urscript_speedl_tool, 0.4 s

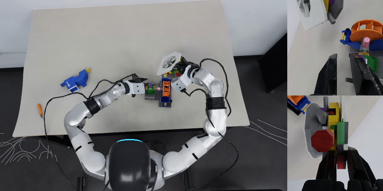R 139 781 410, -36 70 61, -64 -67 39, 12. L 6 879 382, 76 46 46, 15 57 -81, 16. Camera 1051, -1 94 34, 100 1 0

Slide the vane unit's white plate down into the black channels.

speedl(in_tool([0.037, -0.095, -0.050, 0.51, -0.23, -1.06]), a=5) # right
rq_move(255) # right
speedl(in_tool([0.002, 0.023, 0.107, -0.05, 0.26, -0.67]), a=5) # left
rq_move(203) # left
